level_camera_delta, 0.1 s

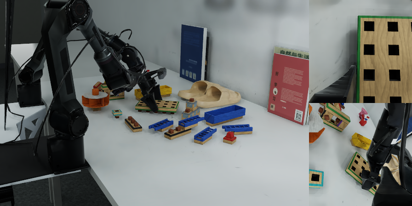R -68 299 1204, 19 24 95, 71 -71 4, 22. L 16 426 1320, 49 87 -10, -19 0 -98, 98. Camera 451, 0 30 95, 100 -1 0

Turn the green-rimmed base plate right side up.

R500500500500500500499 L500500500500500500501
